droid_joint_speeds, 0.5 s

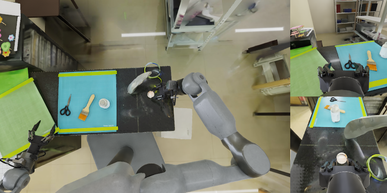R joints 54 -17 -102 105 26 -10 -65, 319 -363 59, 17 53 -83, 95 -31 0, 37. L joints 130 -6 -51 -126 -58 -6 -11, 386 215 94, 75 -48 -46, -54 -84 1, 83. Camera 201 -270 1088, 12 -5 -99, -38 -92 0

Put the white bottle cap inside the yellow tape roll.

[0.00, -0.01, 0.03, 0.01, 0.00, -0.02, -0.03, 0.78, 0.00, -0.05, -0.04, 0.00, 0.02, 0.04, 0.05, 0.07]
